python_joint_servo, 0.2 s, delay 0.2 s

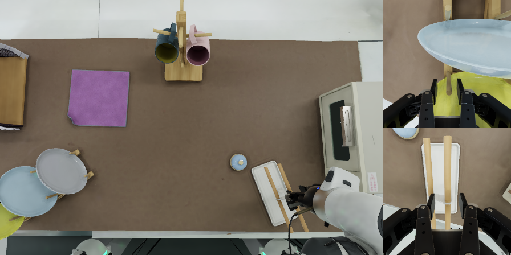R joints 1 -42 6 -154 4 112 -14, 319 -359 175, 0 0 -100, 34 -94 0, 41. L joints 2 -32 27 -150 13 121 79, 318 621 141, 2 -3 -100, -83 -55 0, 34. Camera 450 -19 875, 11 -1 -99, 0 -100 1
right.servo_j([0.023, -0.740, 0.098, -2.689, 0.072, 1.949, -0.252])
right.gripper.move(0.041)
left.servo_j([0.037, -0.556, 0.472, -2.614, 0.227, 2.108, 1.378])
left.gripper.move(0.034)

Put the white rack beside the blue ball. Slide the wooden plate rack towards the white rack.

right.servo_j([0.026, -0.701, 0.104, -2.765, 0.077, 2.057, -0.253])
left.servo_j([0.037, -0.559, 0.472, -2.614, 0.227, 2.108, 1.378])
